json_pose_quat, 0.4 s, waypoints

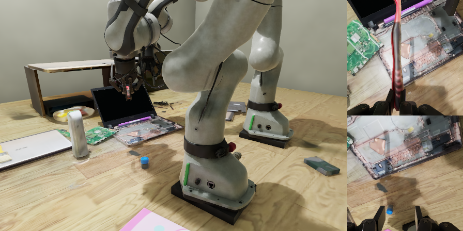R 422 48 252, -35 28 -89, -58 -81 -2, 45. L 389 201 225, 23 -23 -95, -65 -76 3, 12. Camera -290 772 437, 58 -74 -32, -79 -62 0
{"right": {"position": [0.422, 0.048, 0.252], "rotation": [0.080, -0.927, 0.296, 0.216], "gripper": 0.045}, "left": {"position": [0.389, 0.201, 0.225], "rotation": [0.072, 0.926, -0.340, 0.150], "gripper": 0.012}}

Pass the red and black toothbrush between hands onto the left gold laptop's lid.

{"right": {"position": [0.358, -0.067, 0.194], "rotation": [0.010, -0.975, 0.046, 0.215]}, "left": {"position": [0.474, 0.307, 0.251], "rotation": [0.048, 0.945, -0.289, 0.147], "gripper": 0.000}}
